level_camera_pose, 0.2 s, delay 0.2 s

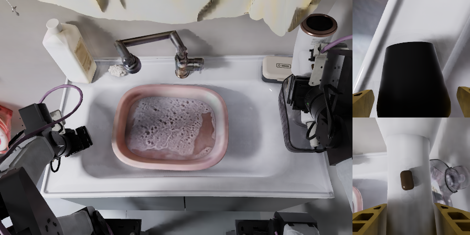R 274 502 301, 21 65 73, 98 -12 -17, 45. L -348 739 250, -16 93 32, 90 0 44, 85. Camera 760, -3 91 41, 100 4 0
R568625325521565573598488483045 L413685312484593532590500544085

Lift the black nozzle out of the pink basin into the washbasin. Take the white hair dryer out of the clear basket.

R568625325521565573598488483000 L410682319466566567590500544086
